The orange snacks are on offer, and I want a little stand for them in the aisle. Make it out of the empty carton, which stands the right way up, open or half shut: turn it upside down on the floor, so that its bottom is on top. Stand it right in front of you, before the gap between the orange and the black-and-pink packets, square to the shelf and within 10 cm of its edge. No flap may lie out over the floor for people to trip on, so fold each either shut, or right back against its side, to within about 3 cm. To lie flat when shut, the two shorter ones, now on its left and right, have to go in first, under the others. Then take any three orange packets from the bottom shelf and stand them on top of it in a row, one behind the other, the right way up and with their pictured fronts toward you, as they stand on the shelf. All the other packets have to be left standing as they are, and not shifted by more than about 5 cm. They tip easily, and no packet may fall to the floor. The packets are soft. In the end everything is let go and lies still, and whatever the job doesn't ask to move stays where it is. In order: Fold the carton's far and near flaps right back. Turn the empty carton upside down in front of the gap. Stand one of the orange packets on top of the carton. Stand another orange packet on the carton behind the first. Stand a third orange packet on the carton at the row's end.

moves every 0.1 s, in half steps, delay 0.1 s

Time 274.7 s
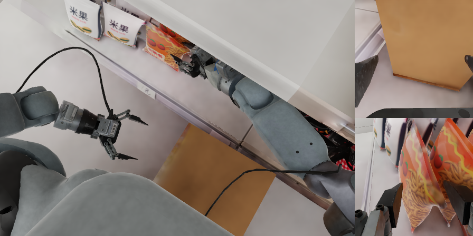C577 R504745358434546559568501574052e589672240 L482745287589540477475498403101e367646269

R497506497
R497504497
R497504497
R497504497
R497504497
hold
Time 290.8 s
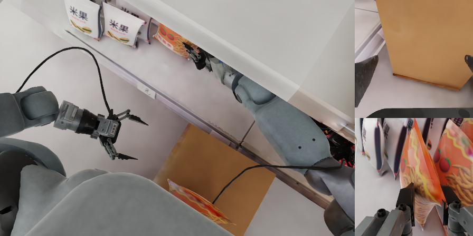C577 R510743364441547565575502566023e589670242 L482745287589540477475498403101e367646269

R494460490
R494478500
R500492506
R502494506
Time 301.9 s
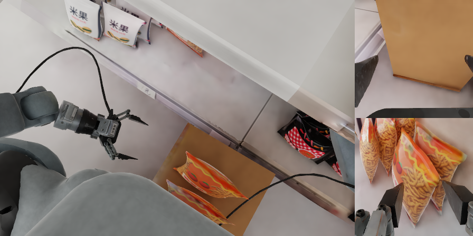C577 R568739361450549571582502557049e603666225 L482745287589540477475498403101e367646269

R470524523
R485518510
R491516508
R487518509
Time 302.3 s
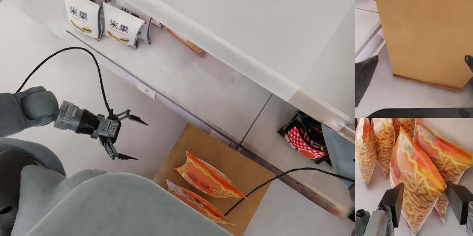C577 R564742365450549571582501557049e600668230 L482745287589540477475498403101e367646269

R482516510
R487514506
R490514503
R487514506
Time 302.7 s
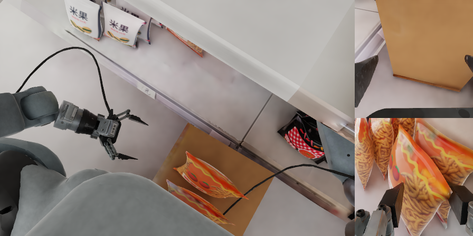C577 R562744367450549571582501557049e597669232 L482745287589540477475498403101e367646269

R487514506
R490512503
R492510499
R495508497
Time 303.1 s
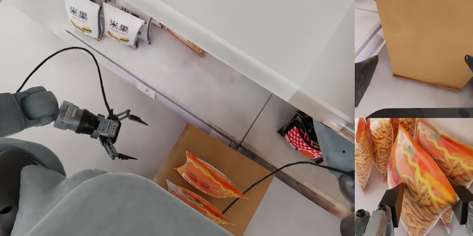C577 R561745369450549571582501557049e596669234 L482745287589540477475498403101e367646269

R495506497
R495506497
R495506497
R495506497
R497504497
hold
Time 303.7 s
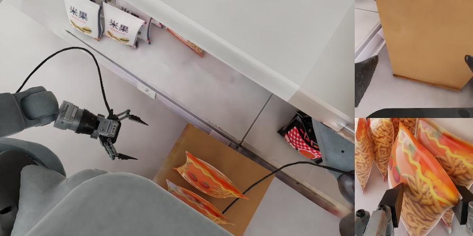C577 R560746369450549571582501557049e596670234 L482745287589540477475498403101e367646269

hold
hold
R496500495499500498460
R494500492499500498460
R494502492500500500461
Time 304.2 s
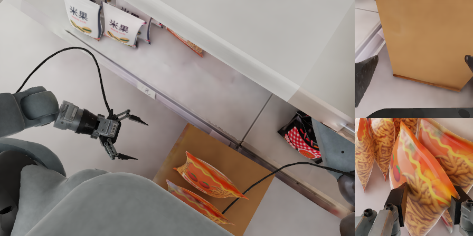C577 R560746368450550571582501557036e596670234 L482745287589540477475498403101e367646269

R497504490500500500469
R497504490500500500470
R498502491499502498471
R497490490
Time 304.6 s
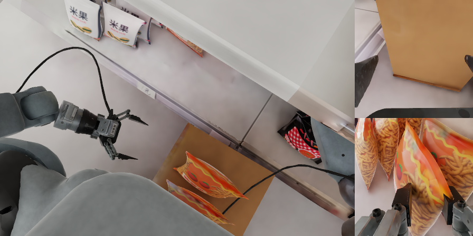C577 R559745367449549571582501557029e596670232 L482745287589540477475498403101e367646269

R494478484
R498464479500500500473
R495452475501500502475
R495464488501500502477
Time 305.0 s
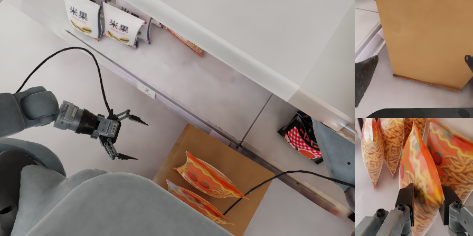C577 R558742363450551571582502557024e600668228 L482745287589540477475498403101e367646269

R494480500503498500477
R498490504503500500477
R500492503
R503494503
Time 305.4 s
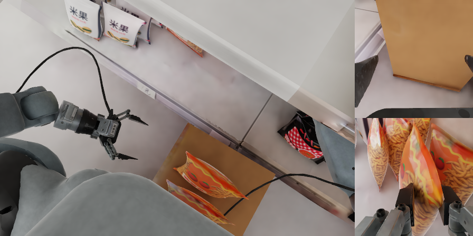C577 R557739362450550571582501557024e602668225 L482745287589540477475498403101e367646269

R503494503
R503496503
R503496503
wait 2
R496484474500504500490
R490470448498506501490
R477464433498504501490
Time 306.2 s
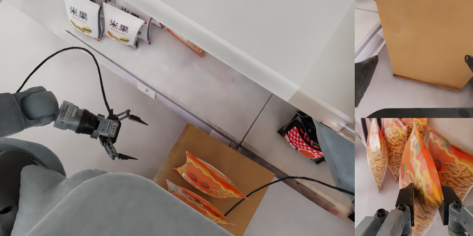C577 R558736359452550572584501555024e604667222 L482745287589540477475498403101e367646269

R474474460
R466478460500504503490
R464480449500510503490
R454478434500510503490
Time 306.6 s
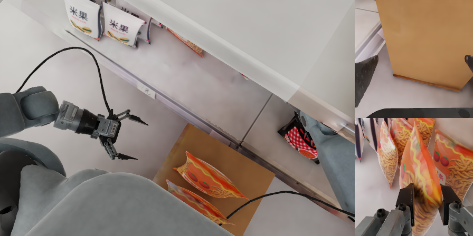C577 R555731349456550574587502550024e608666211 L482745287589540477475498403101e367646269

R460482456
R461478457500502503490
R466474450498508501490
R455472438497508503490
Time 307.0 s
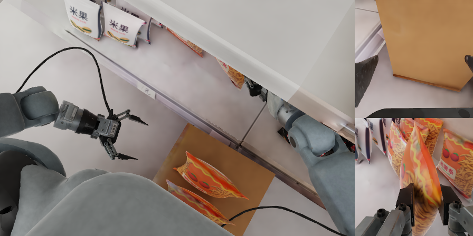C577 R550727340460550577589502545023e609666201 L482745287589540477475498403101e367646269

R459478458
R460466447500502503490
R458452426500504503490
R442434413
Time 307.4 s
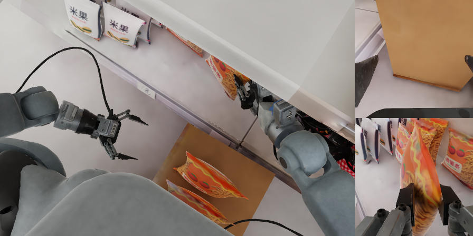C577 R543722329464551578592504540023e610664193 L482745287589540477475498403101e367646269

R443422420498496504490
R452410428498490504490
R456406433500486503490
R464404433501482502490
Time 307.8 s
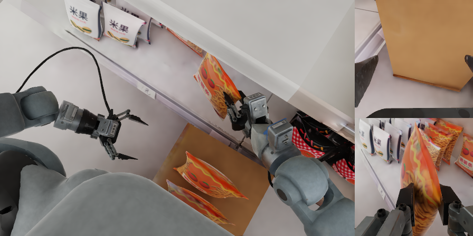C577 R534707313460552576590507543023e613657182 L482745287589540477475498403101e367646269

R466404432503476503490
R486428434501478502490e518420453
R498452436500480500490e513420450
R504468434498480501490
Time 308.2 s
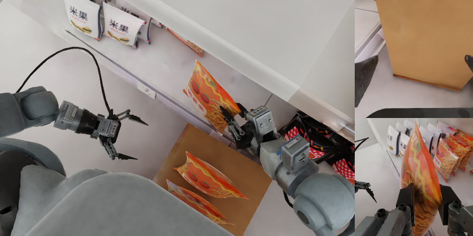C577 R530690299448550569583509556023e616644172 L482745287589540477475498403101e367646269

R502480459498488501490
R513498460500486500490
R517504443500478500490
R535514436497480500490
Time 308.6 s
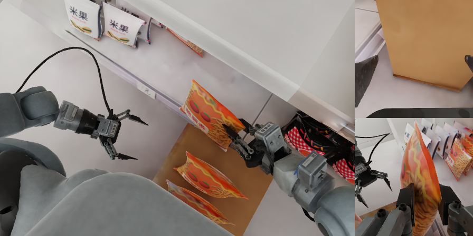C577 R532687288439550562574509566023e616633164 L482745287589540477475498403101e367646269

R522510461497488500490
R521518466497490500490
R515520459498486501490
R522526461497490500490
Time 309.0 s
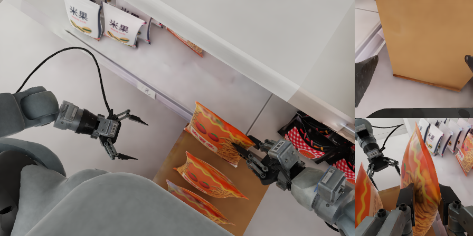C577 R536689279432550554566510574023e614626157 L482745287589540477475498403101e367646269

R514522467497492500490
R509514479
R504516486
R501518486
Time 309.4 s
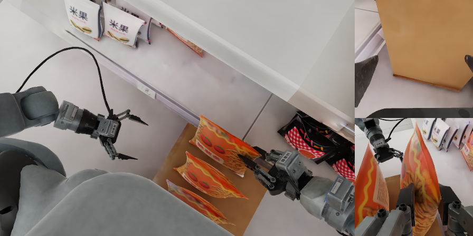C577 R539692274430551551563510577023e613623154 L482745287589540477475498403101e367646269

R501520486
R502518487
R501516489
R501516489
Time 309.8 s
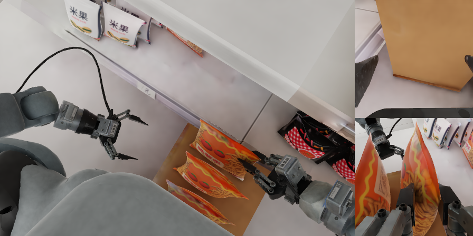C577 R539694272430551551563510577023e612623153 L482745287589540477475498403101e367646269

R501516489
R501516489
R501514492
R500512494
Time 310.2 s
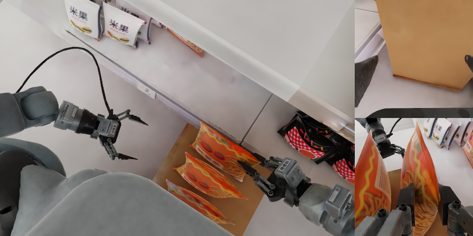C577 R539695271430550551563510577023e612622152 L482745287589540477475498403101e367646269

R500510494
R502510496
R502510496
R502508496
R502508496
R502508496
R502506496
R500506497
R500506497
R502506499498498501529
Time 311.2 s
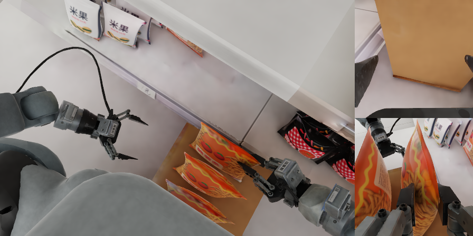C577 R539696271430550551563510577022e612622153 L482745287589540477475498403101e367646269

R503506500498498501529
R505502503500500500523
R505494506501500502507
R513484500
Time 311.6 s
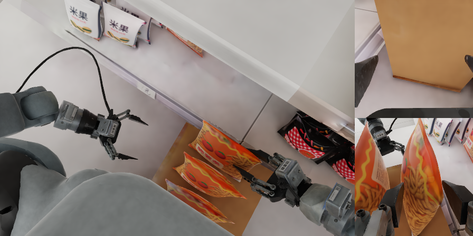C577 R540698271430551550563511577049e612623153 L482745287589540477475498403101e367646269

R520474493
R546452477
R566436463
R577432458
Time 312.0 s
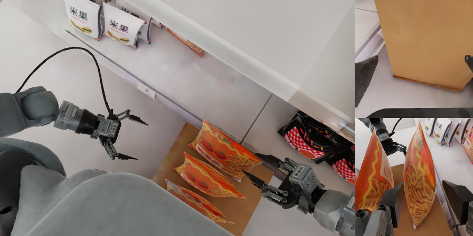C577 R547692266429550549562512577050e609616148 L482745287589540477475498403101e367646269

R570432456
R543458477
R514484498
R497492503
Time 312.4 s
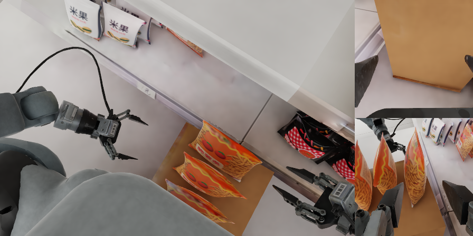C577 R558682259430551550563512577050e602606140 L482745287589540477475498403101e367646269

R497492503
R497492503
R497492503
R497494503
R498496501
hold
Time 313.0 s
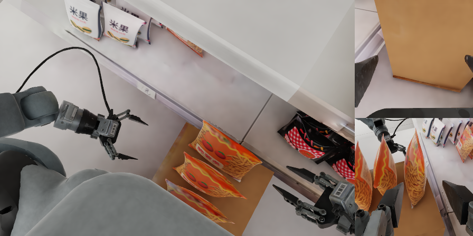C577 R558682259430550550563511577050e602606140 L482745287589540477475498403101e367646269

hold
hold
hold
hold
